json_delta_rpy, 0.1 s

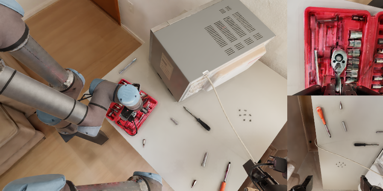R 376 -368 420, 49 -1 -87, -2 100 -3, 87. L 319 103 43, 17 4 -98, -22 97 1, 10. Camera 160 -116 928, 24 26 -93, 74 -67 0

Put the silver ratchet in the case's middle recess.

{"right": {"grip": 1.00}, "left": {"position": {"x": 0.3, "y": -0.1, "z": -2.0}, "grip": 0.00}}
